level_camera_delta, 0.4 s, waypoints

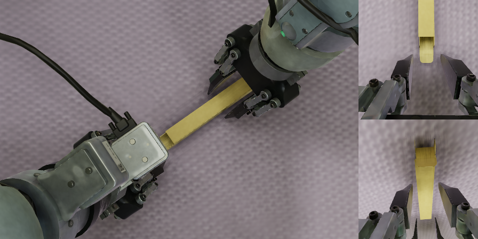R 49 688 85, -34 91 -25, 58 -1 -81, 33. L -33 686 27, 38 88 27, 58 0 -82, 33. Camera 706, 0 100 9, 100 0 0

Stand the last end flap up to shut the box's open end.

R500508500501501500492 L500510500500501500491
